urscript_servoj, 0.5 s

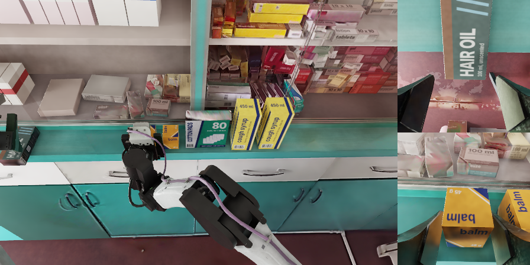R joints 52 156 104 52 50 -2, 503 148 935, 100 2 0, 2 -100 4, 61. L joints 37 131 112 -47 16 32, 434 554 970, 49 2 -87, 2 -100 -1, 86. Camera -8 14 1591, 63 -4 -78, -2 -100 3
servoj([0.9008, 2.7247, 1.8107, 0.9115, 0.8739, -0.0369]) # right
rq_move(75) # right
servoj([0.6422, 2.2780, 1.9576, -0.8144, 0.2829, 0.5561]) # left
rq_move(4) # left

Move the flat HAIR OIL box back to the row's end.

servoj([0.9026, 2.5807, 1.7762, 0.8186, 0.8756, -0.0387]) # right
rq_move(74) # right
servoj([0.6321, 2.3194, 1.9623, -0.7721, 0.2805, 0.5466]) # left
rq_move(2) # left
